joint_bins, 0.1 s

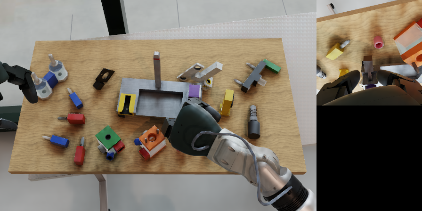R joints -25 -34 30 -22 -85 -22 15, 295 -41 147, 48 -5 -88, 19 98 4, 27, tips -26 61 124, -24 94 121, -53 37 50. L joints -33 62 10 19 7 -4 -68, 279 261 248, -34 -59 -73, 92 -37 -13, 50, tips 22 51 121, 23 108 118, 49 35 46. Camera 1 3 803, 46 3 -89, 1 -100 -3

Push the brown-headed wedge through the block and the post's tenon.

135 128 125 119 125 133 125 85 128 127 128 128 128 128 128 128 128 128 128 128 128 128 128 128 150 128 128 128 128 128 128 128 128 128
